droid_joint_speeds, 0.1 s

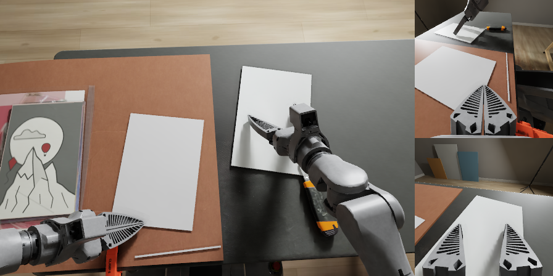R joints -38 -23 -35 -63 40 -48 0, 560 -170 14, 72 21 -66, 28 -96 0, 119. L joints 56 67 36 -104 -29 32 -57, 259 168 18, 20 -62 -76, -95 -31 0, 0. Base. Camera 230 13 785, 31 -1 -95, 2 -100 2

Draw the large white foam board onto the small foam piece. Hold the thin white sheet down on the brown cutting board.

[0.03, -0.02, -0.02, 0.07, -0.01, 0.04, 0.08, 0.00, 0.00, 0.00, 0.00, 0.00, 0.00, 0.00, 0.00, 1.00, 0.000, 0.000, 0.00]
